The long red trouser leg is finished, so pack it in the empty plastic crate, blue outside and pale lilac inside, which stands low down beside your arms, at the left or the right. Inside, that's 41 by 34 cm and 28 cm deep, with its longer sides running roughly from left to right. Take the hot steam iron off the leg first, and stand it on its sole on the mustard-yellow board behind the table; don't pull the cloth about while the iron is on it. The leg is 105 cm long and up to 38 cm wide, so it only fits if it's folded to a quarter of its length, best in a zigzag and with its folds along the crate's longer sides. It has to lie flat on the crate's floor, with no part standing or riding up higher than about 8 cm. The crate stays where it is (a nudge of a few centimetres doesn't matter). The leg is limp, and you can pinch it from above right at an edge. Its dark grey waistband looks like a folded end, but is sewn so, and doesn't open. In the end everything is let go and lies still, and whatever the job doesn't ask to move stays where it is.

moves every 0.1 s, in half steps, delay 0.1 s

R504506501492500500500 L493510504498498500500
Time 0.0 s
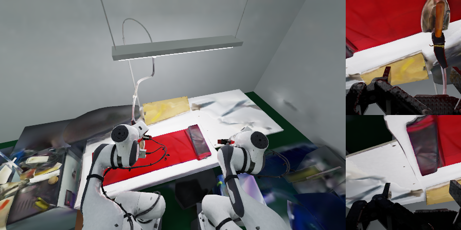C547 R590687364504587548400502505088e563644217 L451684371502586550400499507088e453646220

R506512501483500502500 L487522509494498501500
R511516507473500502500 L468554523485494501494
R513518507467500502500 L452576536482490500494
R513518505465500502500 L438594544478488499490
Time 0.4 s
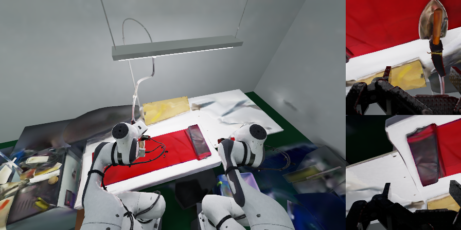C547 R591691364503595532400501505088e564636225 L445695374501591542400500501082e453638229

R513516505467500502500 L437598546476490498495
R513516505468498503500 L437600546473490500490
R513518505468498503500 L437598548473490500494
R515518506467500502500 L439594547475490500491
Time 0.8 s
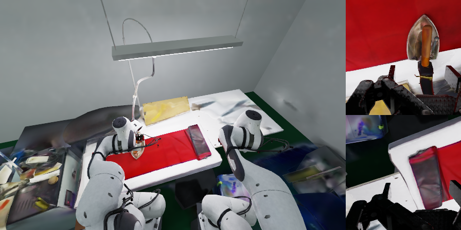C547 R593696365501600508400500504088e567625242 L432717383499597522400500493070e453624254

R515518506467500502500 L442590545478490499495
R513514505471500501500 L459568533484492498494
R511514505473498502500 L473544524488494497500
R506506501485498501500 L489514510
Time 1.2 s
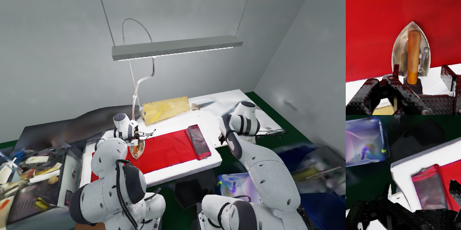C547 R596699365499599488400500504088e569620256 L423732390498599510401500487065e453618277

R503500503 L496502501
R501496496
R499498496
hold
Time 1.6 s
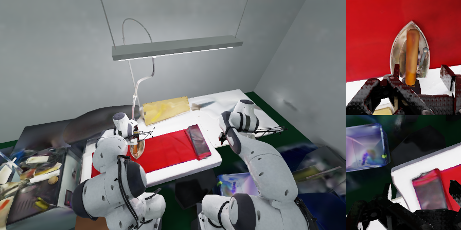C547 R596700366499599484400500503088e570619260 L422733390499600509401500486064e452618281

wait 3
L500512508
L498524518502502500500
L494554540504502501500
L493574552506502501500
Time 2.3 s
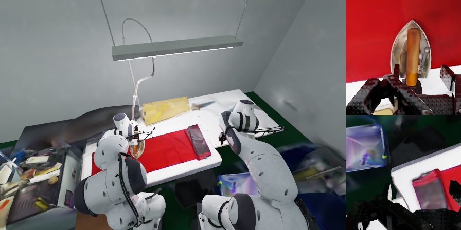C547 R596700366499599484400500503088e570619260 L422738393499600510401500487064e453618288

L492584558506504501500
L492580556506504501500
L493566544
L496560532
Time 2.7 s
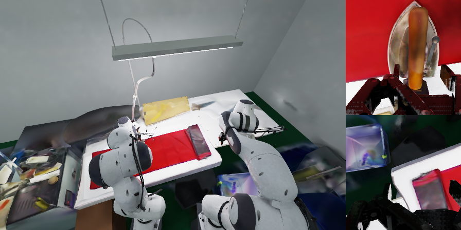C547 R596700366499599484400500503088e570619260 L421754403498599513401500489064e455621305

L498552524
L497552522
L496550517
L498546518
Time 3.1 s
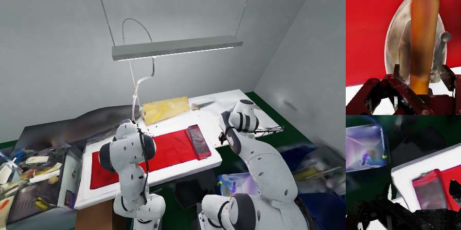C547 R596700366499599484400500503087e570619260 L420766407498599513401500489064e456626318

L497524512
L499506506
L500498502502500500460
L500502498502500500460
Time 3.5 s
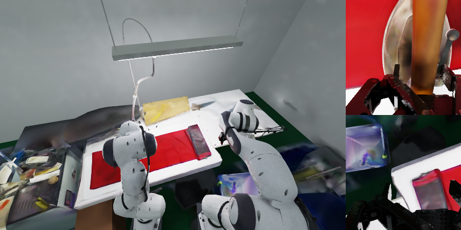C547 R596700366499599484400500503087e570619260 L420769409498599513401500489061e457628322

L500504500500500500460
L502502500500500500460
L501502502500500500460
L504504501500500500469
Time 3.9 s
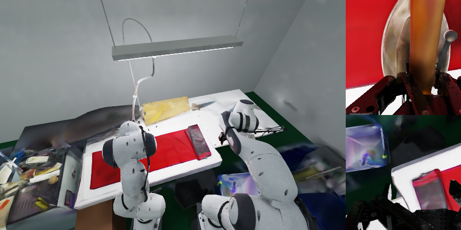C547 R596700366499599484400500503087e570619260 L420769409498599514401500489031e456628322

L504504501500500500470
L504502501500500500470
L504502501
L504502501
L504502501
L504502501
L504502501
L504502501
L505494503
L505484505
L508464508
L507448512
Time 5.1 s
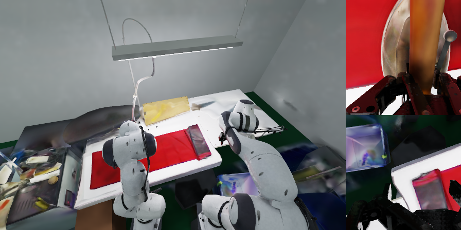C547 R596700366499599484400500503087e570619260 L421768409498599512401500489030e457627320

L505434522
L502432525
L512444536506498501490
L522452546510498500490
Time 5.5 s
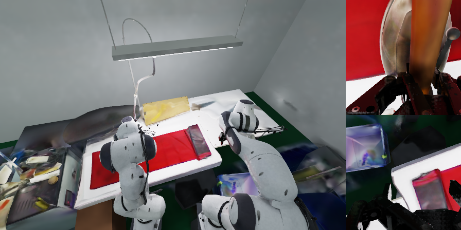C547 R596700366499599484400500503087e570619260 L424759412498599513401500489031e457625317

L533462560514498501490
L537468567516496502490
L543472576518496502490
L546476579518496502490
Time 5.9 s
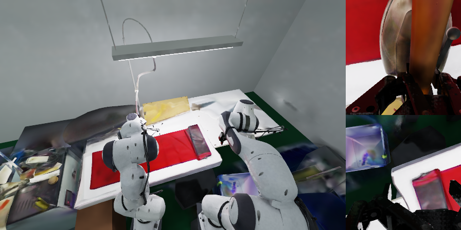C547 R596700366499599484400500503087e570619260 L433756424497598521401500488031e460626319

L544474581520496503490
L544472579518496502490
L538472581518496502490
L535472585518498502490
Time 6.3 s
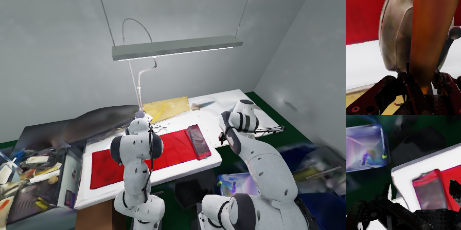C547 R596700366499599484400500503087e570619260 L442755436495595530401499485031e464629324

L528476587520498503490
L524476588520496501490
L517476591518498500490
L513474592516500502490
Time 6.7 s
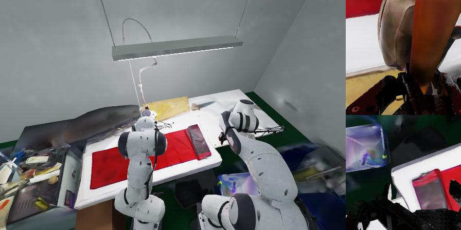C547 R596700366499599484400500503087e570619260 L449756452493592539401500484031e467635332

L505476596516502502490
L503476597516502502490
L498478600514502501490
L492478601514502501490
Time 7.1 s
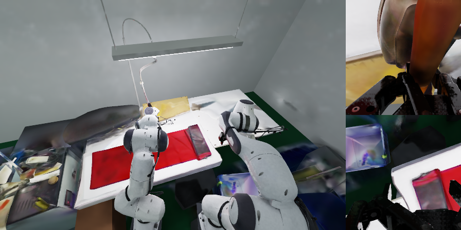C547 R596700366499599484400500503087e570619260 L452757469493589546401500485031e468644341

L487478602514504501490
L483478603514504501490
L483478605514502501490
L484476605514504501490
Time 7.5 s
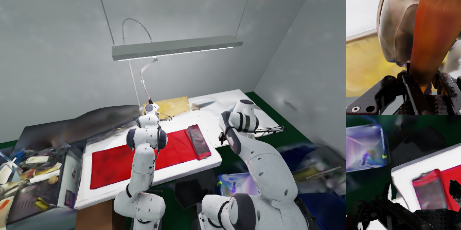C547 R596700366499599484400500503087e570619260 L449759489493585553401500487031e466659352

L487478602514504501490
L484478599512504501490
L485478587510502502490
L487478577510502502490
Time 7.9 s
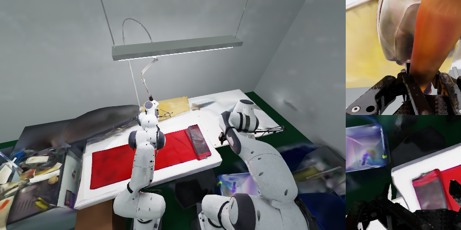C547 R596700366499599484400500503087e570619260 L448761504495582557401501490031e463673359

L491480564508500502490
L491484555506500501490
L490484541
L491484529
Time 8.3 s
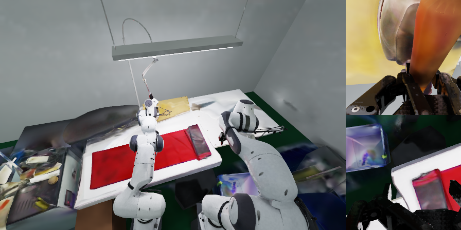C547 R596700366499599484400500503087e570619260 L446764515495581558400501491031e460691363

L494488517
L496492509
L496496507
L497500505
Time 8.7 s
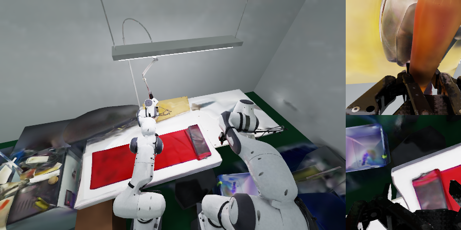C547 R596700366499599484400500503087e570619260 L446765517495581559400501491031e459697363

L497504505
L497510503
L498510501
L498510501
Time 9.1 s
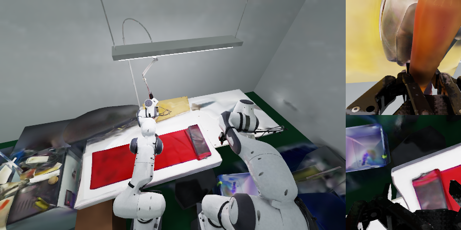C547 R596700366499599484400500503087e570619260 L446765518495580560400501491031e459698363

L496510499
L496510499
L497510497
L497510497
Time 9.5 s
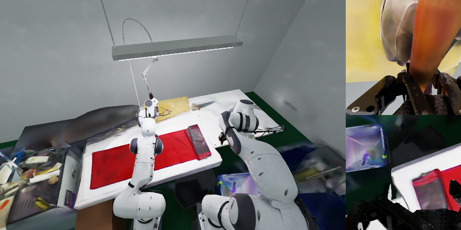C547 R596700366499599484400500503087e570619260 L446765518495580560400501491031e459699363

L497510497
L497510497
R498510508 L498506500500500500525
R498520518502498500500 L500502500500500500525
R491548545504494501492 L500502500500500500525
R485568562506492499492 L498496501500500500517
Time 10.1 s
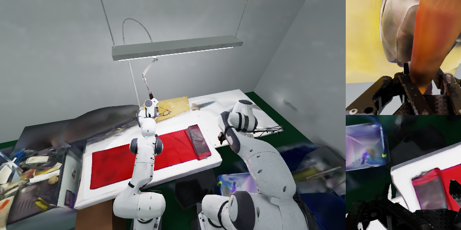C547 R595704370499599485400499501086e570618265 L446765518495580560400501490048e459699363

R481584576506490499487 L498494501500500500507
R483584576506490499494 L498496500
R483582576506490501488 L499484494
R483582578508490502494 L501470486
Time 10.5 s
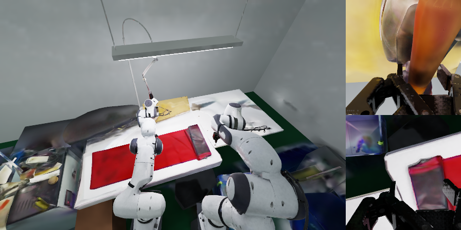C547 R592722386500599489400500493072e572618280 L446764518496580560400502490056e459694363

R482582580508490502488 L502440466
R483582578506490499494 L502424451
R482580580506490499487 L490424430498498501500
R482580580508490502491 L480438421
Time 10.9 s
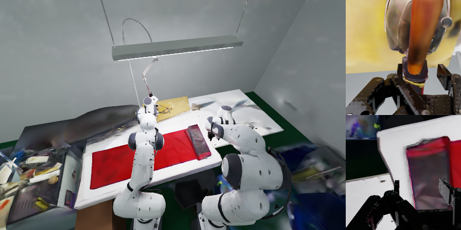C547 R588740402501600494401500485060e574621299 L446749509495580559401502490056e461673358

R483580578508490502487 L464458405492492500500
R483580576506490499494 L454468392488488499500
R483578570506490499491 L445470381485488501500
R488574559504492501500 L445472379485488501500
